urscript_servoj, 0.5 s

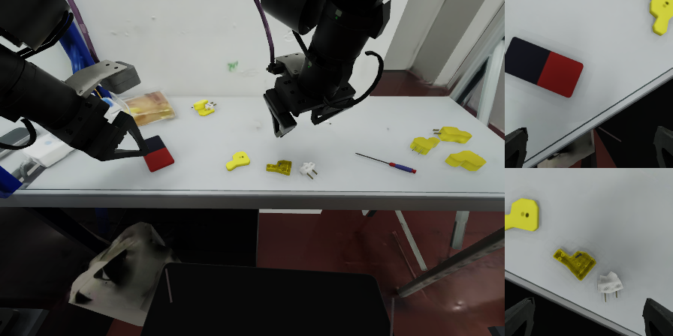R joints 50 116 97 -54 8 21, 310 -64 121, 29 13 -95, 46 -89 2, 74. L joints -35 74 47 -35 -2 -3, 256 229 127, 41 -25 -88, -52 -86 -1, 89. Camera -6 4 338, 69 3 -72, 3 -100 -2
servoj([0.8754, 2.0287, 1.6843, -0.9358, 0.1347, 0.3706]) # right
rq_move(44) # right
servoj([-0.6101, 1.2874, 0.8272, -0.6110, -0.0353, -0.0551]) # left
rq_move(2) # left

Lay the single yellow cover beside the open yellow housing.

servoj([0.8698, 2.0197, 1.6842, -0.9357, 0.1233, 0.3614]) # right
rq_move(46) # right
rq_move(1) # left
